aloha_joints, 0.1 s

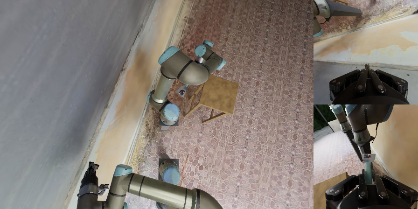R joints -42 -74 109 -86 -102 5, -170 -520 152, 29 60 -75, 78 -60 -19, 27. L joints 78 -109 114 -126 -116 10, 455 130 452, 36 -52 -78, 54 79 -28, 0. Camera 100 1 1302, 1 -25 -97, -100 -3 0
[1.361, -1.901, 1.981, -2.195, -2.030, 0.178, 0.00, -0.739, -1.284, 1.906, -1.496, -1.772, 0.081, 0.31]

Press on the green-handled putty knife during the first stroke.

[1.361, -1.901, 1.981, -2.195, -2.030, 0.178, 0.00, -0.829, -1.128, 1.766, -1.456, -1.831, -0.077, 0.00]
